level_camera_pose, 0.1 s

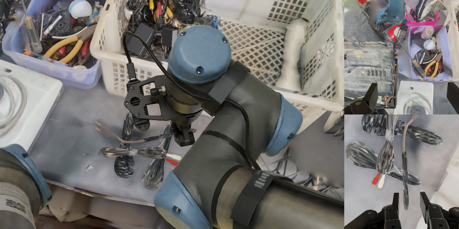R 86 691 313, 1 99 12, -23 -12 97, 29. L -307 362 450, 10 87 48, 98 -1 -19, 88. Camera 797, 10 90 43, 99 -12 0
R521673328501599512477488597029 L423591363510587548598499481088

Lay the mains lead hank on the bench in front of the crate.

R522681329501599512477489597030
